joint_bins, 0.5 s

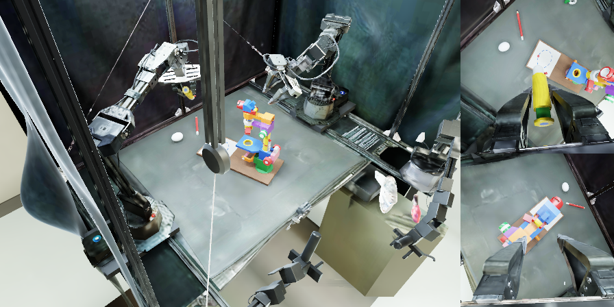R joints 23 -7 0 -37 77 46, -41 -67 337, 41 52 -75, 89 -40 22, 45. L joints 23 -11 -4 3 80 -29, 151 132 340, 20 -36 -91, -64 -75 15, 23. Camera -682 661 1017, 54 -46 -71, -66 -75 0

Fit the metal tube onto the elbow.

128 128 128 128 128 128 190 141 152 106 77 148 200 0
